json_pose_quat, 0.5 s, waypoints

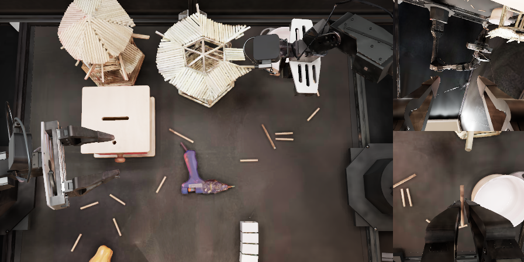R 249 -202 121, 0 21 -98, 100 2 0, 3. L 57 143 244, 18 -98 -9, 96 19 -21, 58. Camera -2 -3 871, 16 -1 -99, -1 -100 1
{"right": {"position": [0.249, -0.202, 0.121], "rotation": [0.075, -0.697, -0.709, -0.076], "gripper": 0.003}, "left": {"position": [0.057, 0.143, 0.244], "rotation": [0.469, 0.409, 0.613, -0.486], "gripper": 0.058}}

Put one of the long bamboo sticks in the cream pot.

{"right": {"position": [0.317, -0.224, 0.110], "rotation": [0.085, -0.804, -0.579, -0.106], "gripper": 0.000}}
